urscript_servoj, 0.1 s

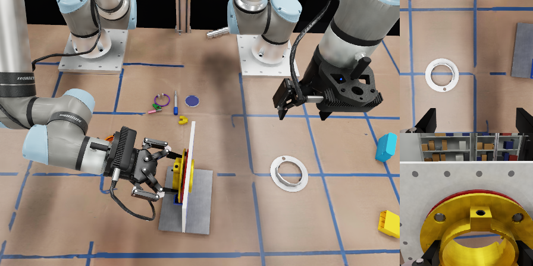R joints 89 -59 102 -146 -21 -77, 632 2 220, 9 93 -35, 100 -10 0, 83. L joints -88 -94 -86 -85 90 2, 549 264 354, 7 0 -100, 0 -100 0, 88. Camera 850 11 814, -49 6 -87, 2 100 6
servoj([1.5556, -1.0326, 1.7756, -2.5413, -0.3651, -1.3377]) # right
rq_move(15) # right
servoj([-1.5300, -1.6438, -1.5037, -1.4883, 1.5742, 0.0399]) # left
rq_move(0) # left

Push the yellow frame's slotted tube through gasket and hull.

servoj([1.5621, -1.0289, 1.7712, -2.5547, -0.3654, -1.3229]) # right
rq_move(133) # right
